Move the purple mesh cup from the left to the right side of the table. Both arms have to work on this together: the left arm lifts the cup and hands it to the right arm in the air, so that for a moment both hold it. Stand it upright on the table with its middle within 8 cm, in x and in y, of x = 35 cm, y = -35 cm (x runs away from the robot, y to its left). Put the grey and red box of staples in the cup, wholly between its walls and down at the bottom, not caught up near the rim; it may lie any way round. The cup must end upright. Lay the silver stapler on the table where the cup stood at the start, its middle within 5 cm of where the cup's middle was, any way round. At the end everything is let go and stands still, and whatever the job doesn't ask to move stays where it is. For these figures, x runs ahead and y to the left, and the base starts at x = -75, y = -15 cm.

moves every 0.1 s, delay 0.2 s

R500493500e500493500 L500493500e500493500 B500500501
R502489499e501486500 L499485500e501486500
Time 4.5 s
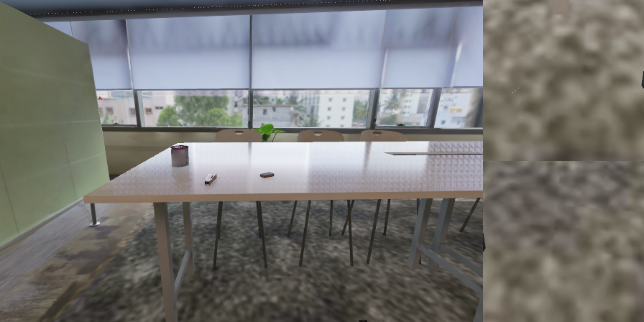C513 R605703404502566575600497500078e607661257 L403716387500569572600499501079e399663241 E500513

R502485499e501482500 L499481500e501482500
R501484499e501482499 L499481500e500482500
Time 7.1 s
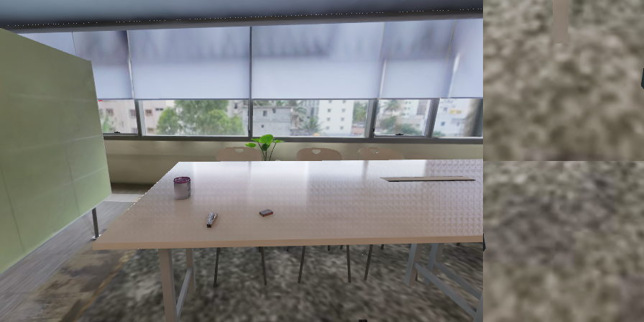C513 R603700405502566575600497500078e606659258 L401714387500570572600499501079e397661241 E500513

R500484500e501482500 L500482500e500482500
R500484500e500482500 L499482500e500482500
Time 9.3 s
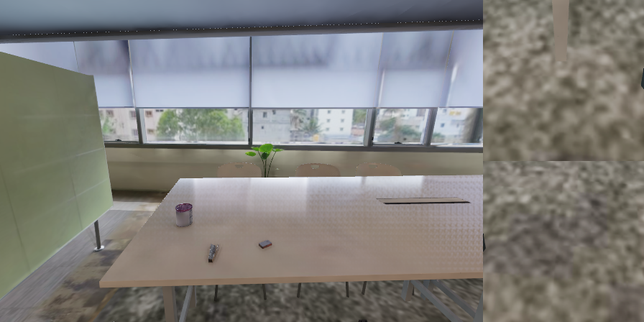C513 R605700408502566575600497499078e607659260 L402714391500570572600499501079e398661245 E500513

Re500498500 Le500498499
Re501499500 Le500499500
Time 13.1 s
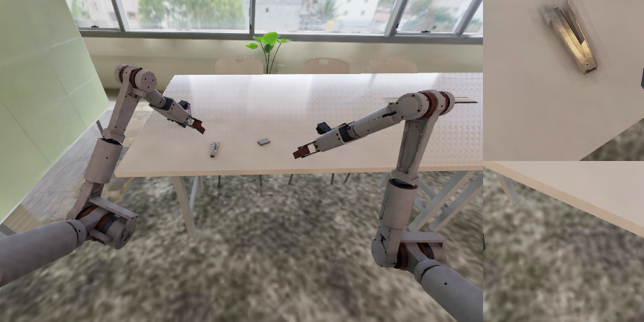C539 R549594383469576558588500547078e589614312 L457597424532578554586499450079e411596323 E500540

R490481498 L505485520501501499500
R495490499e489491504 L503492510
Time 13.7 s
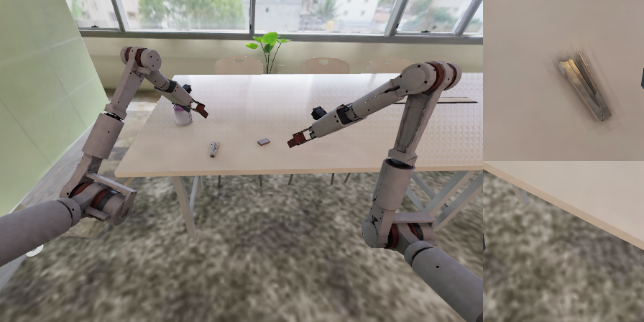C539 R544584381467576556586500551078e584606318 L459590436534577555585500447079e411584328 E500540

B505500502
B510501503
B514502504
B518502505
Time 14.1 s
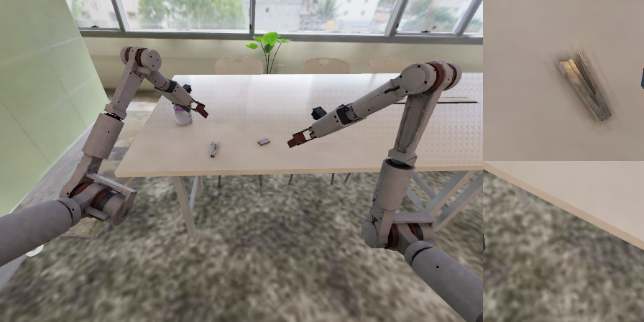C539 R543584381467576556586500551078e584606318 L459590436534577555585500447079e411584328 E500540

B519503506
B519503506
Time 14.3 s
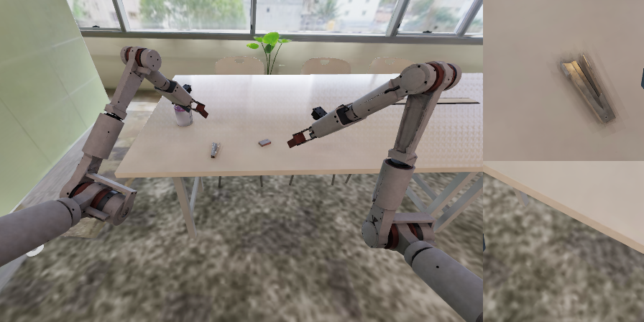C540 R544590384467576556586500551078e584612320 L460596439534577555585500447079e412590331 E500540

B519503506
B519503506
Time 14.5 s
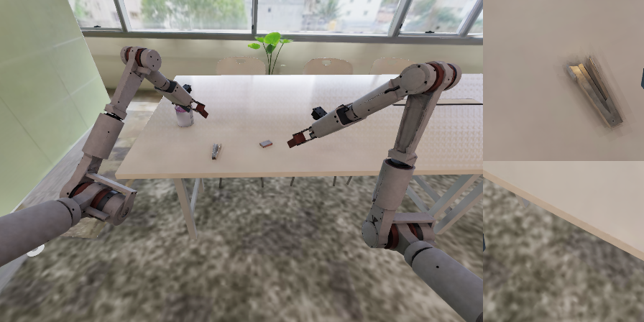C540 R543591383468576557587500550078e583613319 L460597439534577554584500446079e410591331 E500540

B519504506
B519504506
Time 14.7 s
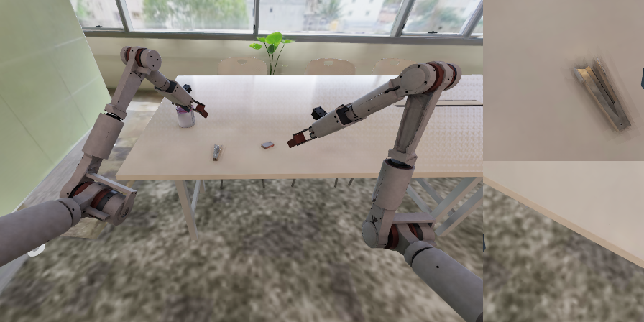C540 R543589385467576556586500550078e583611322 L459594441534577555585500447079e410589333 E500540

B519504506
B519503506
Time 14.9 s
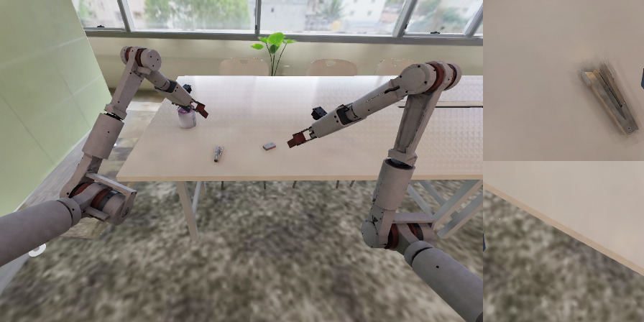C541 R541595381467576556586500551078e581617317 L456600435534577555585500447079e408595328 E500540

B519503506
B519503506
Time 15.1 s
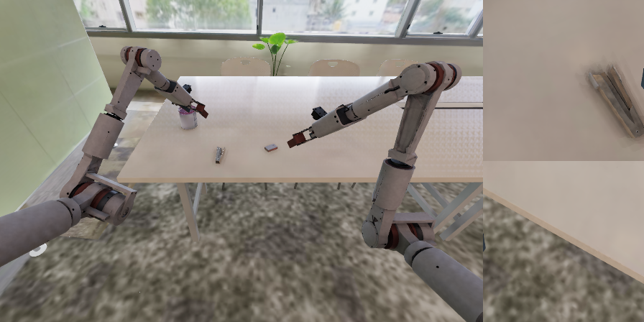C540 R541593383467576556586500551078e581616320 L456599438534577555585500447079e408593330 E500540

B519503506
B519504506
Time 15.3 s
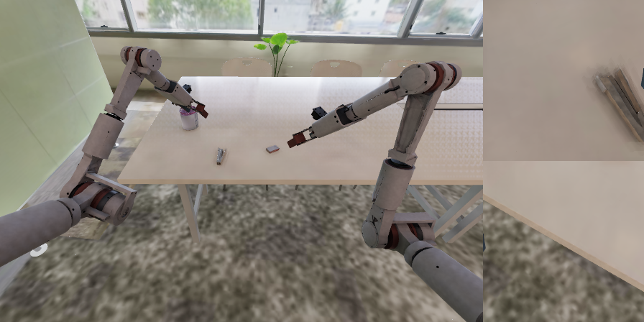C539 R538590383468576557587500550078e577612319 L454596438534577555585500447079e405590330 E500540

B519504506
B519504506
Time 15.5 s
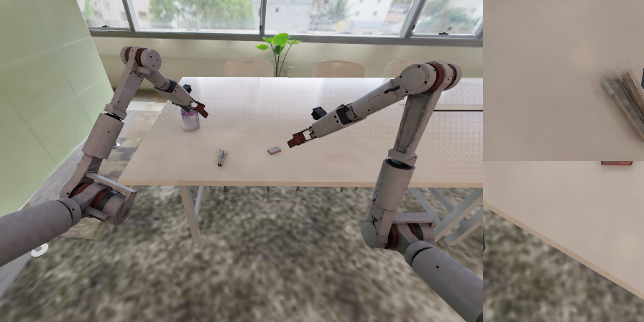C539 R538590383468576557587500550078e577612319 L454596438534577555585500447079e405590330 E500540

B519503505
B519503505
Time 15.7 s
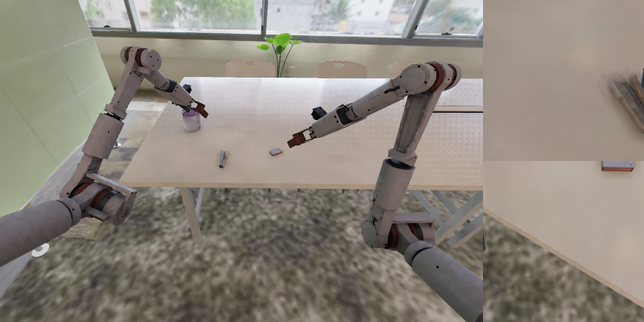C539 R543587384467576556586500551078e583610320 L459593439534577555585500447079e411587331 E500540

B519503506
B519503506
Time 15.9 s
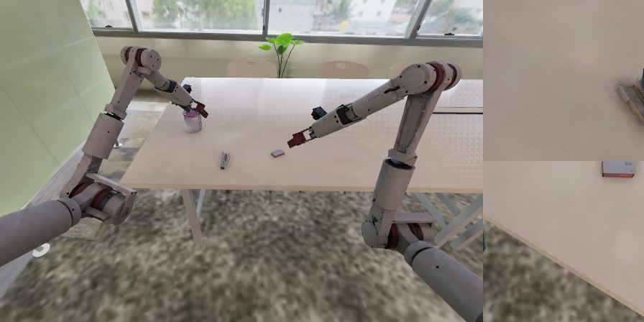C539 R543588383467576556586500551078e583611319 L459594437534577555585500447079e411588330 E500540

B519504506
B519504506
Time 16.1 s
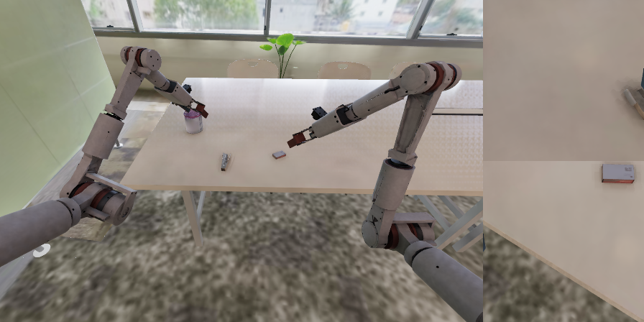C540 R543590381467576556586500550078e583612317 L459595436534577555585500447079e410590329 E500540

B520504506
B520503506
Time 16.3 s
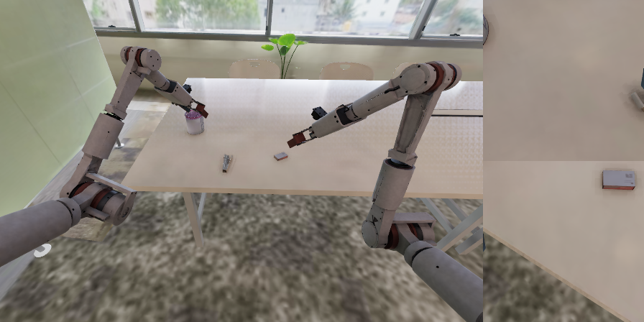C540 R542591383467576556586500551078e582613319 L458596437534577555585500447079e410591329 E500540

B520503506
B519503506
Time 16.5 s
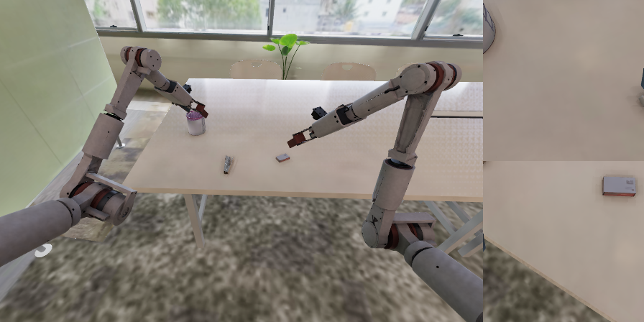C540 R542594381467576556586500550078e582616317 L458600436534577555585500447079e410594329 E500540

B519503506
B519503506
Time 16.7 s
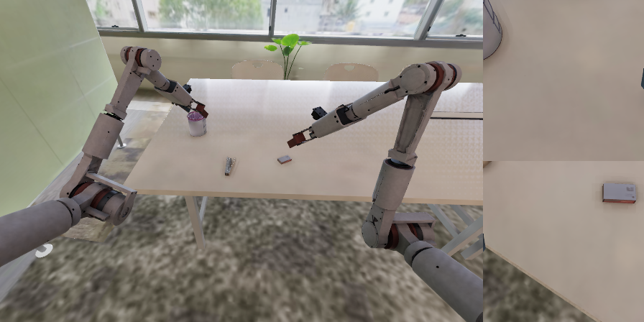C540 R544593384467576556586500551078e584615321 L459598438534577555585500448079e412593330 E500540

B519503506
B519504506
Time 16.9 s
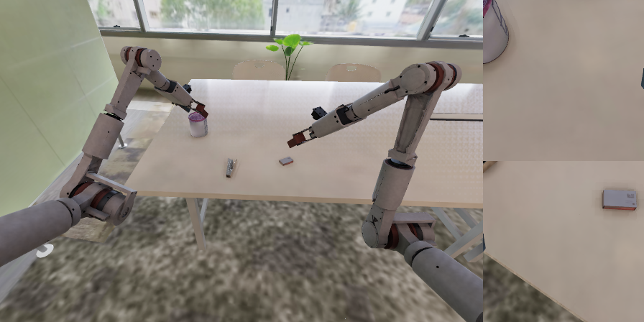C540 R542593380467576556586500551078e582615316 L457599434534577555585500447079e409593327 E500540

B519504505
B519504505
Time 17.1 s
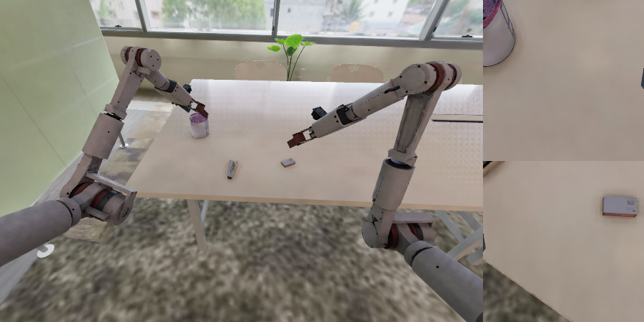C540 R546594380468576557587500550078e585616316 L462600436534577554585500447079e413594328 E500540

B519503506
B519503506
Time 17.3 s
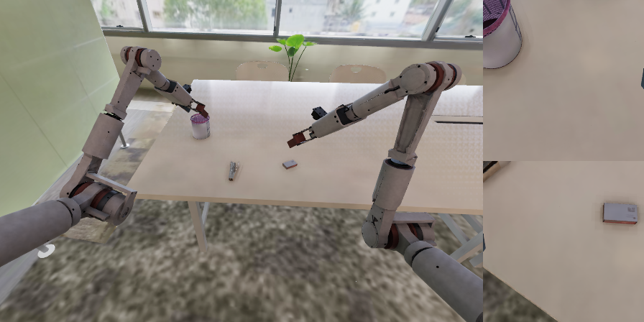C539 R545590384467576556586500551078e585612320 L460595438534577555585500447079e412590331 E500540

B519503506
B519503506
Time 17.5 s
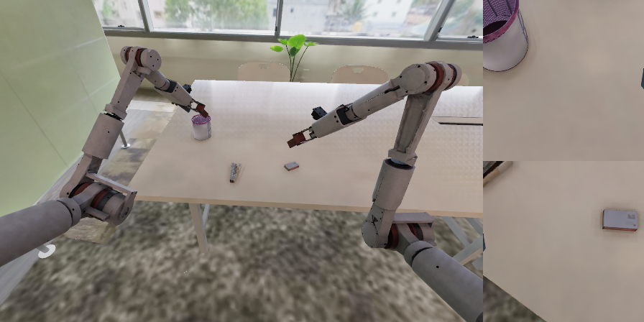C541 R543594381468576557587500550078e582616317 L459600437534577554584500447079e410594329 E500540

B519504506
B519504506
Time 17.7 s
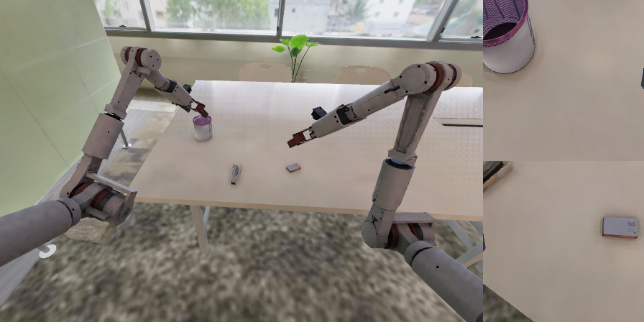C540 R546594378467576556586500551078e586616314 L462600433534577555585500447079e414594325 E500540

B519504506
B520503506
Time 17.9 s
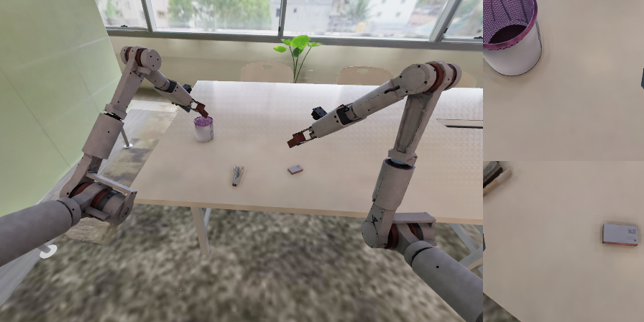C539 R542591383467576556586500551078e582613320 L457596438534577555585500447079e409590330 E500540

B520503506
B520503506
